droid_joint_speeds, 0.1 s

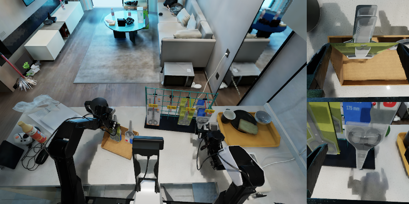R joints 7 89 -20 -68 -10 0, 406 -310 273, 94 -5 -33, -4 -100 3, 100. L joints -8 102 -65 4 -3 10, 442 259 186, 52 -17 -84, -31 -95 0, 83. Camera -43 -19 1051, 62 2 -79, 6 -100 1

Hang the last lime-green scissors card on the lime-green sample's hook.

[0.31, 0.06, 0.12, -0.26, -0.20, -0.39, 0.00, 0.02, -0.46, 0.15, 0.24, -0.02, 0.01, 0.58]
